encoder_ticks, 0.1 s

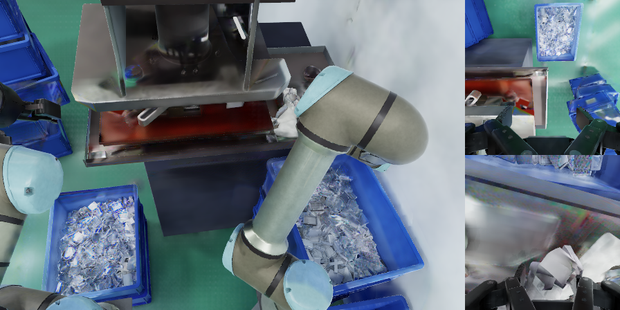R joints 47 -57 112 -165 -63 -51, 632 -494 32, 53 13 -84, -24 97 0, 61. L joints 71 -127 112 -103 -83 -15, 372 297 440, 47 -3 -88, 2 100 -2, 88. Camera -113 5 995, 53 -16 -83, -17 -98 8
2585,1400,3324,166,1330,1462,61,2859,605,3323,875,1101,1872,88

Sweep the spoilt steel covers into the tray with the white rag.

2582,1377,3327,187,1331,1459,60,2859,605,3323,875,1101,1872,88
